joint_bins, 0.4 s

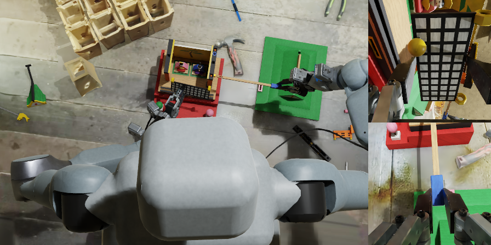R joints -62 33 11 78 8 5 -66, 364 -330 188, 12 59 -80, 98 -20 0, 14. L joints 52 -50 53 -89 -144 -29 31, 362 8 164, 81 -49 -33, 34 -7 94, 58. Camera 13 18 1544, 17 -1 -99, -3 -100 0

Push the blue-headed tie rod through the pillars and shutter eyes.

128 128 128 128 128 128 128 0 138 112 113 151 132 128 138 43
